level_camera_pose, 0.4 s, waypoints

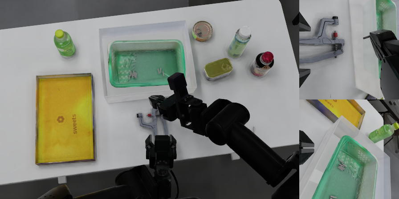R 14 1254 351, -65 64 41, 71 34 61, 3. L 39 1325 232, 0 64 77, 100 0 0, 63. Camera 1368, 0 96 27, 100 0 0
R503813338435564541571534561003 L510831308500564577600500500063

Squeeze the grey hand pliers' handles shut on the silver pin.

R508808353443566549579526556000 L510832307500564577600500500063
